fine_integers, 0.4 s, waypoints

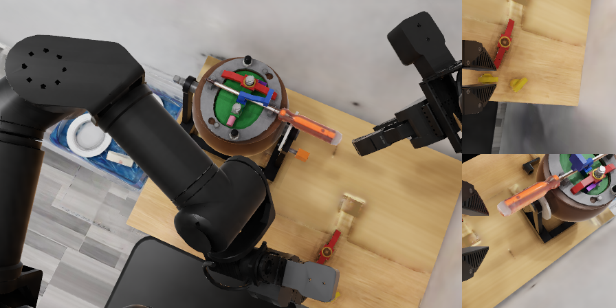R 467 -142 237, -7 24 -97, 82 -55 -19, 43. L 212 -157 89, 8 -50 -86, -99 -15 -1, 19. Camera 211 -4 884, 21 9 -97, 42 -91 0
46731,-14162,23717,-25625,-13431,-735,4316,21153,-15676,8862,20832,-17903,5687,1861

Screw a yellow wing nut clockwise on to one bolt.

46713,-14138,23708,-25617,-13440,-728,4360,20785,-15928,6878,20912,-17805,5586,1923
